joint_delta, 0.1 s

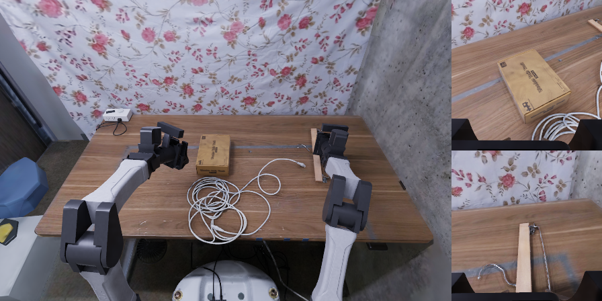R joints -16 142 113 6 -6 -3, 658 -422 81, 91 -15 -38, -16 -99 1, 45. L joints -4 103 82 -14 21 14, 496 166 174, 74 -41 -53, -48 -88 0, 39. Camera -100 -29 837, 70 3 -71, 3 -100 -2

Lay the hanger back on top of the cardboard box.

R505557523480505501501 L500500500500500500501
